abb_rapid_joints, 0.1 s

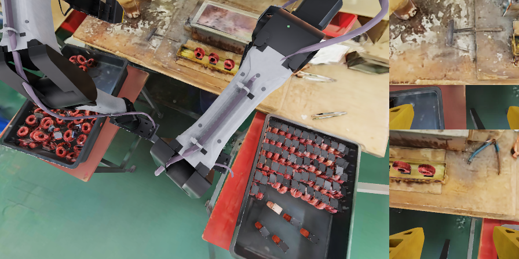R joints -17 67 80 -71 -13 -21, 269 -214 273, 57 6 -82, 13 -99 2, 60. L joints 37 75 84 -71 21 32, 269 300 265, 56 -1 -83, 0 -100 1, 80. Camera -77 -168 654, 23 12 -96, 41 -91 -1
T_ROB_R: MoveAbsJ [-17.5,66.9,80.4,-70.5,-13.1,-21.1], vmax, fine, tool0;
T_ROB_R: g_MoveTo 59.8;
T_ROB_L: MoveAbsJ [36.9,75.3,84.5,-71.4,20.6,32.1], vmax, fine, tool0;
T_ROB_L: g_MoveTo 80.3;

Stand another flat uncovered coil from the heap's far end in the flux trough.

T_ROB_R: MoveAbsJ [-18.8,67.2,79.3,-69.8,-10.4,-15.9], vmax, fine, tool0;
T_ROB_L: g_MoveTo 80.5;
